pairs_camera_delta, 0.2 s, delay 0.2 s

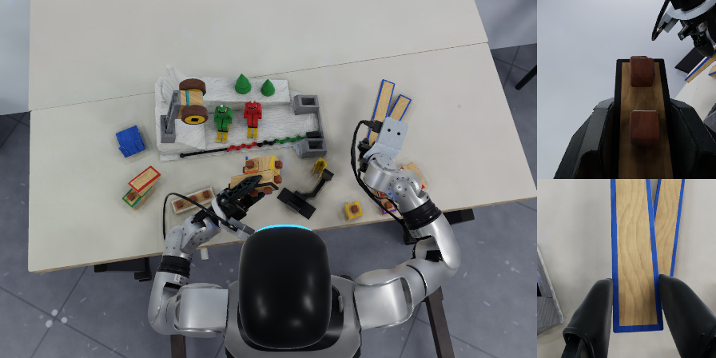R 229 -76 1011, 11 -45 89, 94 34 6, 31. L -14 7 915, 79 -59 -19, 47 37 80, 31. Camera 1013, 0 -31 -95

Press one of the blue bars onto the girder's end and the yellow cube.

R: position x=-61 y=-2 z=-45 rotation rx=+9.5 ry=-24.1 rz=-6.1 grip=-13 | L: position x=-6 y=-51 z=+9 rotation rx=+23.2 ry=-16.0 rz=+0.2 grip=-14
